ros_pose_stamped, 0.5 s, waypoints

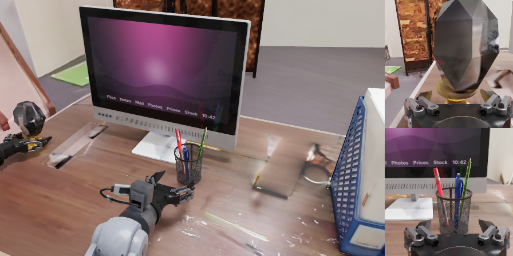R 529 -156 66, 94 25 -25, 26 -97 0, 89. L 440 400 23, 93 28 -24, 29 -96 0, 89. Camera 53 -554 637, 67 50 -55, 59 -80 0
right_pose: {position: {x: 0.5293, y: -0.1559, z: 0.0665}, orientation: {x: -0.783, y: -0.103, z: -0.609, w: 0.078}}
right_gripper: {position: 0.0892}
left_pose: {position: {x: 0.4400, y: 0.4004, z: 0.0232}, orientation: {x: -0.778, y: -0.116, z: -0.610, w: 0.091}}
left_gripper: {position: 0.0893}

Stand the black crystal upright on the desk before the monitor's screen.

right_pose: {position: {x: 0.5194, y: -0.1586, z: 0.0859}, orientation: {x: -0.779, y: -0.103, z: -0.613, w: 0.079}}
right_gripper: {position: 0.0898}
left_pose: {position: {x: 0.4398, y: 0.4000, z: 0.0220}, orientation: {x: -0.780, y: -0.117, z: -0.609, w: 0.090}}
left_gripper: {position: 0.0897}
